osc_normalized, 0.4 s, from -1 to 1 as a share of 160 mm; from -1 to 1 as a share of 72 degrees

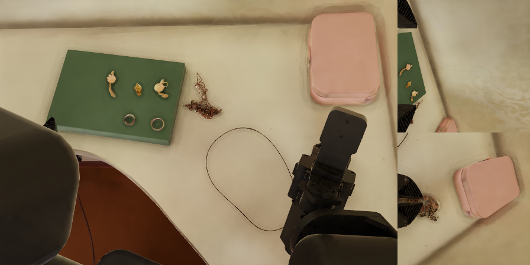R 390 -207 34, 66 -1 -75, -2 -100 0, 6. L 257 225 190, 94 -15 -30, -15 -99 2, 105. Camera 68 -185 870, 31 22 -93, 38 -92 -9

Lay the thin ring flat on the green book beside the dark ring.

[-0.001, 0.003, -0.056, 0.000, 0.000, 0.000, 0.92, 0.000, 0.000, 0.000, 0.000, 0.000, 0.000, -1.00]
